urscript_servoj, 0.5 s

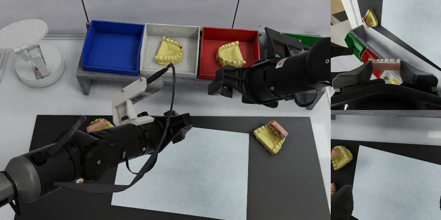R joints 19 88 -64 29 46 1, 341 -124 213, 30 48 -82, 5 -87 -50, 75. L joints -45 90 -50 -24 7 -36, 285 -16 179, 48 -59 -65, -1 74 -68, 51. Camera 1 -1 770, 48 0 -88, -2 -100 -1
servoj([0.3398, 1.5397, -1.1215, 0.5105, 0.8071, 0.0199]) # right
rq_move(64) # right
servoj([-0.7909, 1.5672, -0.8807, -0.4191, 0.1146, -0.6264]) # left
rq_move(125) # left

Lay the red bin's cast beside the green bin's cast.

servoj([0.4344, 1.6875, -1.2829, 0.0358, 0.6995, 0.4059]) # right
rq_move(62) # right
servoj([-0.7346, 1.5271, -0.6507, 0.4843, -0.3328, -0.6186]) # left
rq_move(152) # left
